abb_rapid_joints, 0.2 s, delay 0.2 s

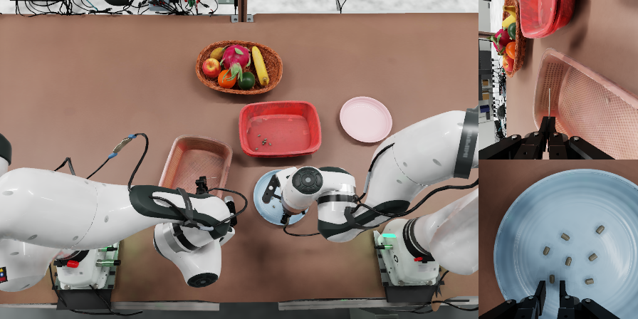R joints 39 11 31 -155 -17 163 23, 104 -145 21, 0 0 -100, 90 -44 0, 21. L joints -78 6 -15 -146 67 115 -61, 179 139 137, 82 8 -57, -57 -6 -82, 4. Camera -89 23 1049, 35 0 -94, -1 -100 0
T_ROB_R: MoveAbsJ [39.2,10.8,31.0,-154.8,-16.5,163.1,22.6], vmax, fine, tool0;
T_ROB_R: g_MoveTo 21.0;
T_ROB_L: MoveAbsJ [-77.8,6.0,-14.6,-146.3,66.8,114.8,-61.2], vmax, fine, tool0;
T_ROB_L: g_MoveTo 4.4;

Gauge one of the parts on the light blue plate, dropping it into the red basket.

T_ROB_R: MoveAbsJ [39.4,11.3,30.6,-154.3,-17.0,162.9,22.9], vmax, fine, tool0;
T_ROB_R: g_MoveTo 20.9;
T_ROB_L: g_MoveTo 0.0;
